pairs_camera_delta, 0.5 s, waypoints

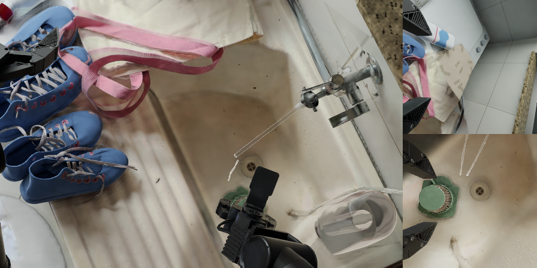R 101 176 1369, 9 -4 100, 93 37 -7, 79. L -263 -183 942, 35 -60 72, 90 42 -9, 103. Camera 1438, 0 -18 -98

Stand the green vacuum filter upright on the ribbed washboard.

R: position x=-1 y=-3 z=+1 rotation rx=+0.3 ry=+0.4 rz=-0.4 grip=-47
